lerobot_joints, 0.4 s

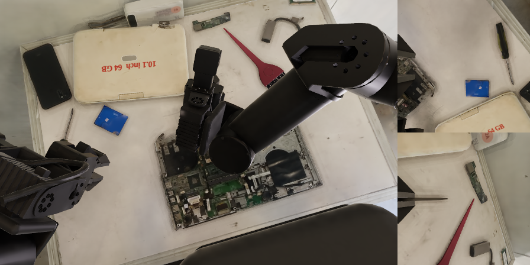R joints 95 -175 -42 -100 -139 -60 -77, 484 -64 23, 66 -36 -66, -48 -88 0, 4. L joints -52 80 -59 -155 170 -32 77, 301 194 188, 19 -19 -96, 73 -63 27, 22. Camera 167 47 755, 26 -7 -96, -25 -97 0
{"right_j1.pos": 94.6, "right_j2.pos": -175.3, "right_j3.pos": -42.1, "right_j4.pos": -99.8, "right_j5.pos": -138.5, "right_j6.pos": -59.8, "right_j7.pos": -77.2, "right_grip.pos": 4, "left_j1.pos": -52.3, "left_j2.pos": 80.2, "left_j3.pos": -58.7, "left_j4.pos": -155.4, "left_j5.pos": 170.3, "left_j6.pos": -31.9, "left_j7.pos": 77.4, "left_grip.pos": 21}

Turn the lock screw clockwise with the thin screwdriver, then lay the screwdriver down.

{"right_j1.pos": 94.6, "right_j2.pos": -175.0, "right_j3.pos": -42.4, "right_j4.pos": -99.9, "right_j5.pos": -138.9, "right_j6.pos": -59.3, "right_j7.pos": -77.3, "right_grip.pos": 16, "left_j1.pos": -52.3, "left_j2.pos": 80.2, "left_j3.pos": -58.7, "left_j4.pos": -155.4, "left_j5.pos": 170.3, "left_j6.pos": -31.9, "left_j7.pos": 77.4, "left_grip.pos": 21}
